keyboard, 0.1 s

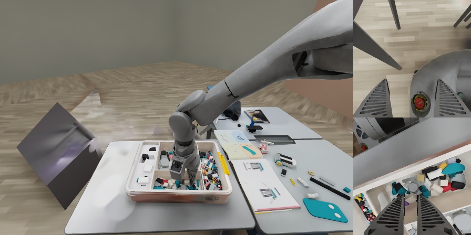R 45 548 392, 7 99 7, -92 4 38, 33. L -238 797 166, 1 94 35, 100 0 -2, 119. Base. Camera 590, 0 50 86, 100 0 0

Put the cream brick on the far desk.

R> x5
